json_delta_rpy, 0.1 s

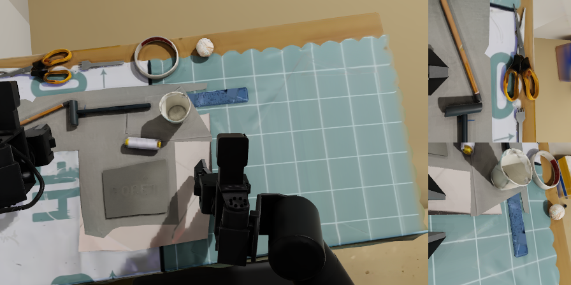R 332 1 35, 58 8 -81, -5 -99 -14, 39. L 432 321 35, 50 0 -87, 0 -100 0, 0. Camera 195 16 903, 21 -2 -98, -10 -100 0

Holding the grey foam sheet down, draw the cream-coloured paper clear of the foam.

{"right": {"position": {"x": -0.9, "y": 0.5, "z": -1.0}, "rotation": {"roll": 0.1, "pitch": 0.2, "yaw": 0.0}}, "left": {"position": {"x": -0.1, "y": 0.2, "z": -0.6}}}
